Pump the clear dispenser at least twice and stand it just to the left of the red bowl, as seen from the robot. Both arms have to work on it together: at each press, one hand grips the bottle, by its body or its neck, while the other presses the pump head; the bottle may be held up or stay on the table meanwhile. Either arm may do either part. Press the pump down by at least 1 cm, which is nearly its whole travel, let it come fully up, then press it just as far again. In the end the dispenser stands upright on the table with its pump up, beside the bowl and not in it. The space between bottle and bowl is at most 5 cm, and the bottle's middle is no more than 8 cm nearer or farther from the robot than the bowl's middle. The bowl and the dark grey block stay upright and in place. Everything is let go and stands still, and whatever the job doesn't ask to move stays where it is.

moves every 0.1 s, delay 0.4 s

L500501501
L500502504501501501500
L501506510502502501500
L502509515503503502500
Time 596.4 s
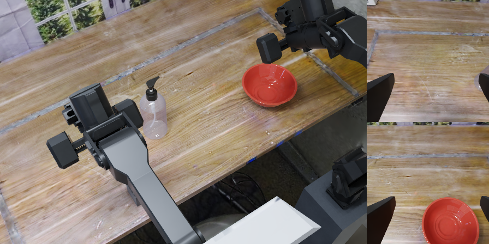C554 R553685451459564565584500554086 L449684383458565564583499556087

L504512519504504502500
L505514521504505503500
L507517523505505503500
L510519524506506504500
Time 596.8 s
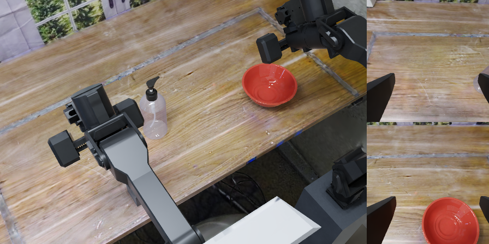C554 R553685451459564565584500554086 L449686386459563565584499554086

L512520524506506504500
L515521523506507504500
L517522521507507503500
L520522519508507503500
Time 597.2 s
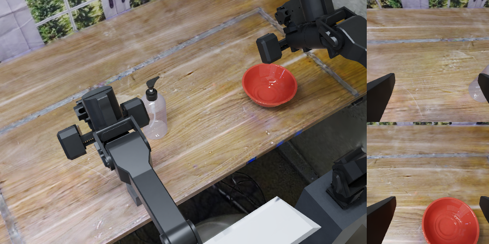C554 R553685451459564565584500554086 L452693394461557572588499548086

L522522516508507503500
L524521513508507504500
L524520509508507503500
L525518505507507503500
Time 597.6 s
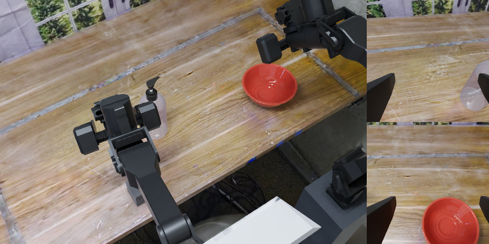C554 R553685451459564565584500554086 L457700402465550579591499541086

L524516502507506502500
L524515499507506502500
L521513497506506502500
L519510496505505502500
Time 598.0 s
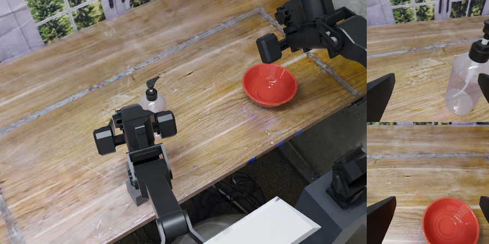C554 R553685451459564565584500554086 L468710408472538588595499530086

L517509495505504501500
L513507495504503501500
L509504496503502501500
L505501498
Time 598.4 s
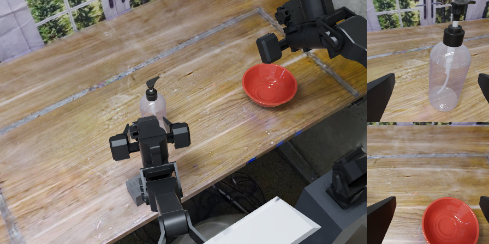C554 R553685451459564565584500554086 L477716408479529593598500522086

L502501499
hold
hold
hold
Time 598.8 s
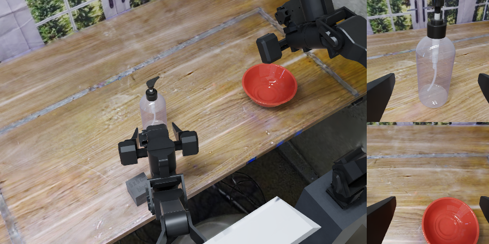C554 R553685451459564565584500554086 L482718406483524595598500518086

hold
R501500499 L499502505
R501500498 L498505511
R501500498 L498506514500501500500
R501500498 L499505512
R502500498 L499505512
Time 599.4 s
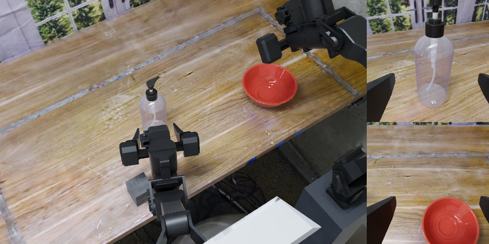C554 R553685451459564565584500554086 L483719406483524596598500518086

R502499497 L499505513
R502499497 L499505514
R501500498 L499504512
R501500498 L498505513
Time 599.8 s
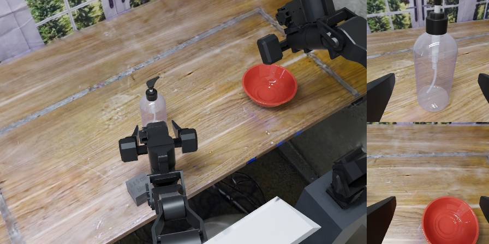C554 R554685450459564565584500554086 L482722411483525595598500517086

R502500497 L498505513
R502499497 L498506514
R501500498 L498505512
R501500498 L498504512
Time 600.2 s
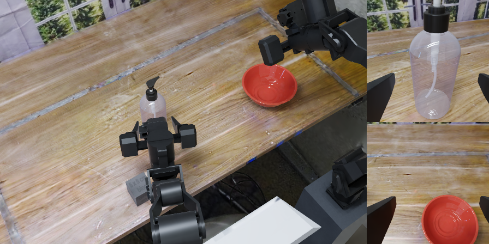C554 R555685449459564565584500554086 L481724416483525595599500517086

R502500497 L498504513
R502500497 L498505514
R502500498 L499504513
R501500498 L499504512
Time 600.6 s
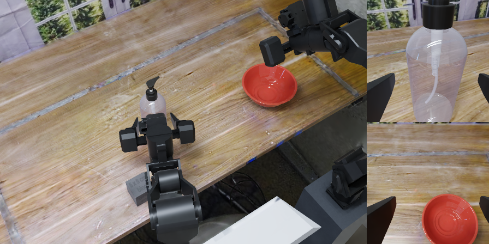C554 R555685448459564565584500554086 L480727421483525595599500517086

R501499498 L498505511
R501499498 L499504511
R502500498 L499504510
R502500498 L499502509
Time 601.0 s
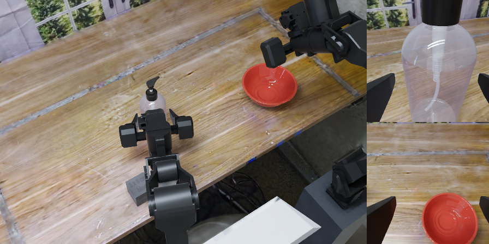C554 R556685447459564565584500554086 L480729426483525595599500517086

L499501506
L500500503501500500460
L500499501501500500460
L500499501500500500460
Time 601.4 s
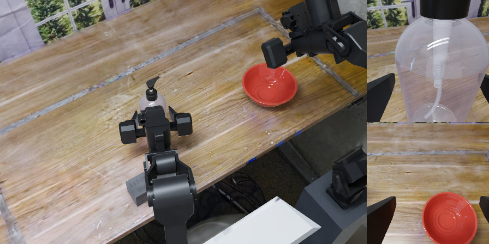C554 R556685447459564565584500554086 L479731429483525595599500517086

L500499501500500500460
L500499501500500500460
L500500500500500500460
L500497500
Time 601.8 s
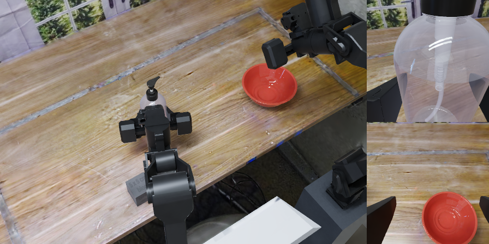C554 R556685447459564565584500554086 L479731430483524596599500517061

L500494500
L500493500
L500493501
L500493501
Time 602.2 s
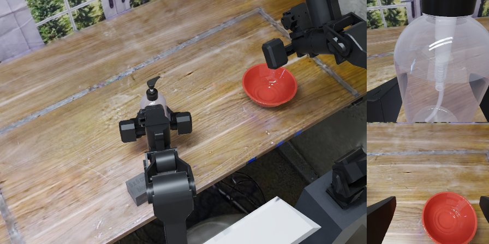C554 R556685446459564565584500554086 L479731431483525596599500517061

L500493500
L500494500
L499494500
L499494501
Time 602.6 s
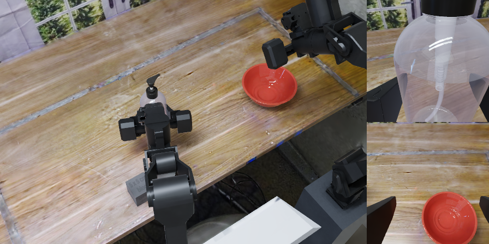C554 R556685446459564565584500554086 L479729431483525595599500517060

L500494501
L500495500
L500494500
L500495500
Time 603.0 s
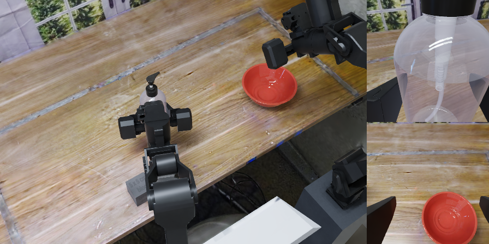C554 R556685446459564565584500554086 L479727431483525595599500517060

L500494501
L500495501
L500496501
L500498500
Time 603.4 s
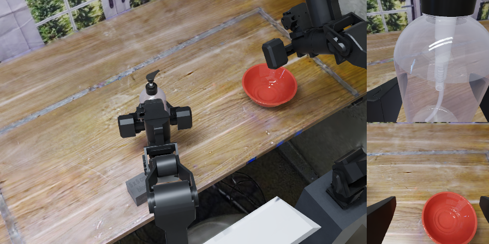C554 R556685446459564565584500554086 L479725431483525595599500517060

hold
hold
hold
hold
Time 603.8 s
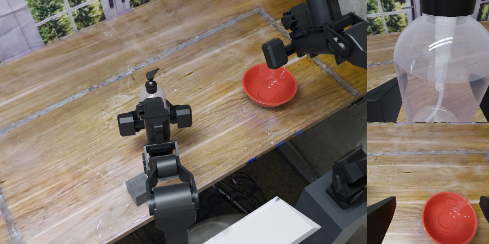C554 R556685446459564565584500554086 L479724431483525595599500517060

L514496508500504500490
L550490526500512500490
L594482540500521500490
L622477539500526500490
L619478526500524500460
L585485512500517500460
L536495503500507500460
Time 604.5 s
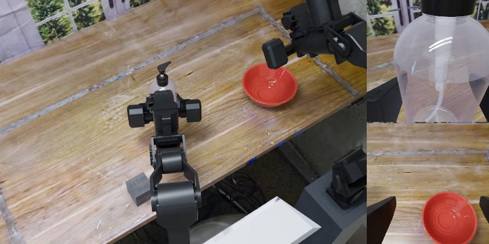C554 R556685446459564565584500554086 L492721437494524597600500507061

L506498501500501500460
hold
L499501500500500500460
L499500501500500500460
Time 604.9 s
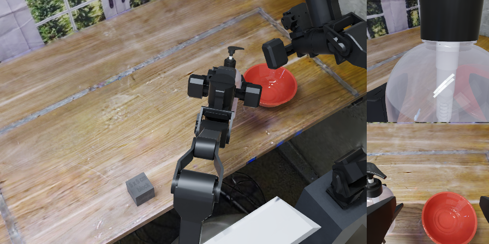C554 R556685446459564565584500554086 L531715446522524595597500478059

L500501500500500500460
L500500500500500500460
hold
hold
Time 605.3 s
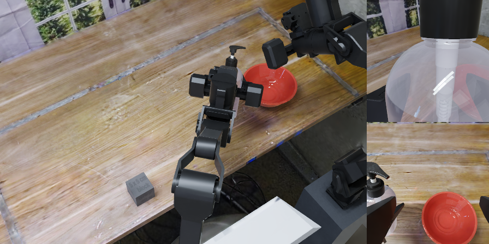C554 R556685446459564565584500554086 L532715447522525594597500478054

L501504505506500498490
L502507509512500497490
L501505506509500498490
L502505506509500498490
L502506509512500497490
L502505507508500498490
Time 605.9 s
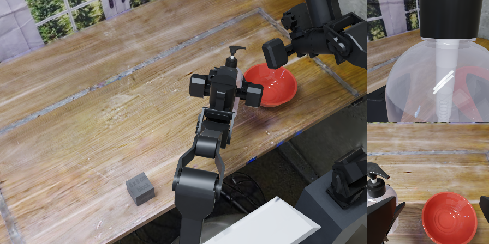C554 R556685446459564565584500554086 L532716448522519596597500478054

L501506505506500499490
L501509506507500498490
L502511505508500498490
L501511503504500499490
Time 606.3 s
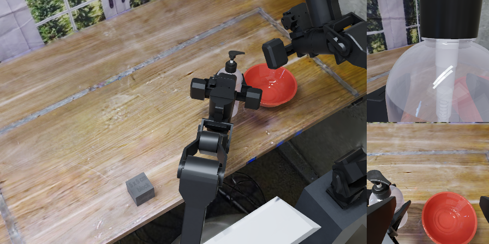C554 R556685446459564565584500554086 L532718451522506597597500478054

L501511501
L499511501
L500510500
L500505500
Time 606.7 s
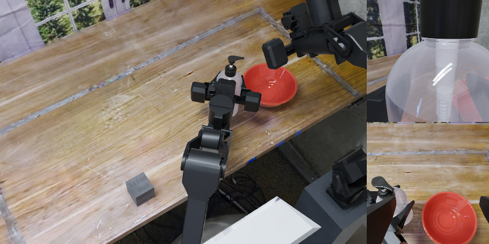C554 R556685446459564565584500554086 L533722453522496597597500478054

hold
L500500500500500500533
L500501500500500500533
L500501500500500500531
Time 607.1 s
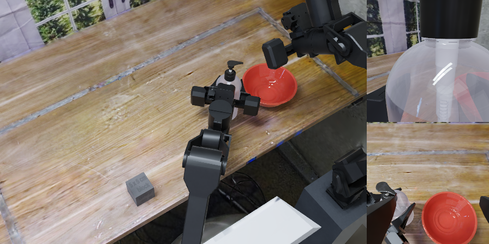C554 R556685446459564565584500554086 L533726453522496597598500478054

L500501500500500500510
hold
hold
hold
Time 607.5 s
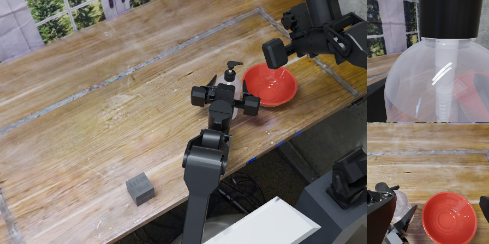C554 R556685446459564565584500554086 L533726453522496597597500478082

hold
L499500497495500501500
L498500493491500502500
L498502492489500503500
L499502495494500502500
L499501495494500501500
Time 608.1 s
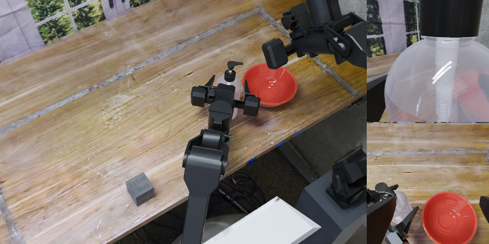C554 R556685446459564565584500554086 L533727453522497597597500478086

L499501494493500501500
L498502494491500502500
L498502495492500502500
L499500496495500501500
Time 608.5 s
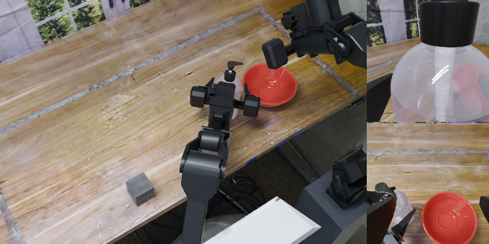C554 R556685446459564565584500554086 L532727450522508597597500478086

L500502497497500501500
L499504498
L500505498
L500505499498500500500
